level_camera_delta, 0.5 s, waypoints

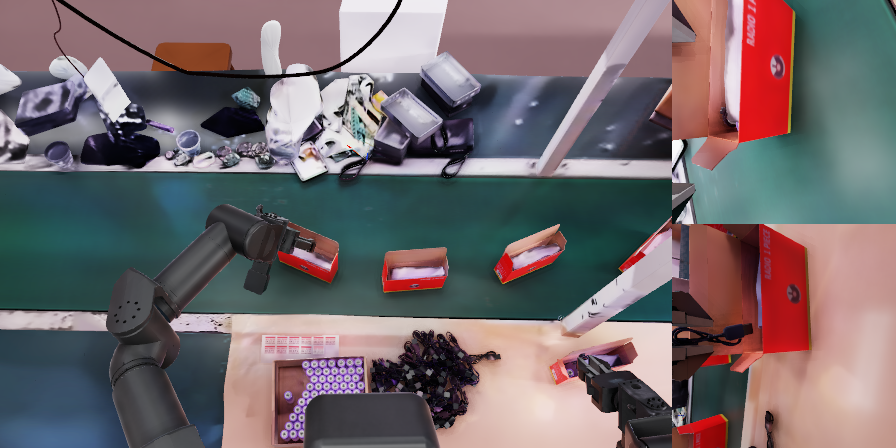R 509 1152 242, -11 74 66, -99 1 -17, 17. L -125 1204 566, 18 88 44, -92 0 39, 107. Camera 1304, -1 90 45, 100 1 0

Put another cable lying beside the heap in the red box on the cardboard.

R495523506500500501485 L517513490499500500500
